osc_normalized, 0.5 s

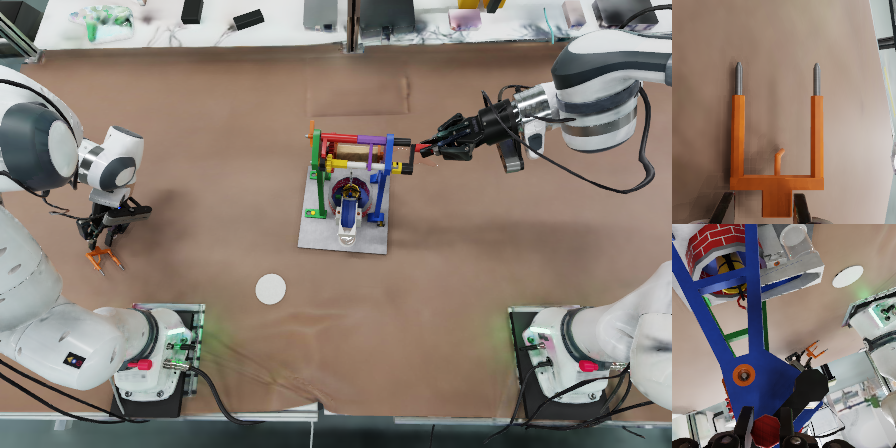R 377 -153 302, -8 88 -47, -94 9 33, 18. L 250 727 33, -66 46 -59, -44 40 80, 37. Camera -10 28 930, 33 2 -94, 0 -100 -3

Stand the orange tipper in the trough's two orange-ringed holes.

[0.000, 0.000, 0.000, 0.000, 0.000, 0.000, 1.00, -0.008, 0.007, -0.008, -0.007, 0.002, 0.001, 0.14]
